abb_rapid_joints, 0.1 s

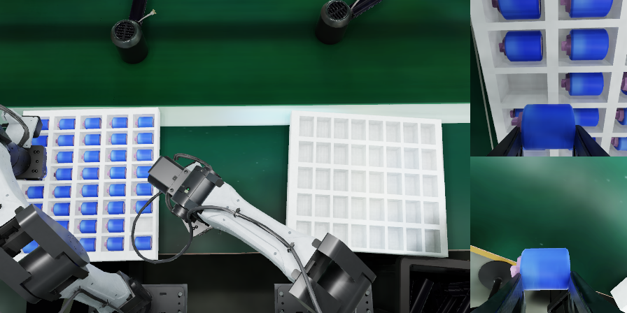R joints 54 98 75 -69 1 24, 177 39 107, -1 -4 -100, 50 -86 3, 33. L joints 38 105 82 -64 0 38, 276 417 102, 4 4 -100, 1 -100 -4, 36. Camera 49 -9 1060, 26 0 -97, -1 -100 0
T_ROB_R: MoveAbsJ [53.7,98.3,75.0,-69.0,0.7,23.7], vmax, fine, tool0;
T_ROB_R: g_MoveTo 33.0;
T_ROB_L: MoveAbsJ [38.0,105.2,82.4,-64.2,-0.1,37.9], vmax, fine, tool0;
T_ROB_L: g_MoveTo 36.3;

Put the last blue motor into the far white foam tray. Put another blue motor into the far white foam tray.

T_ROB_R: MoveAbsJ [57.8,103.3,82.9,-68.9,-1.0,37.8], vmax, fine, tool0;
T_ROB_R: g_MoveTo 22.5;
T_ROB_L: MoveAbsJ [40.7,108.8,85.9,-63.5,-0.1,39.5], vmax, fine, tool0;
T_ROB_L: g_MoveTo 24.1;
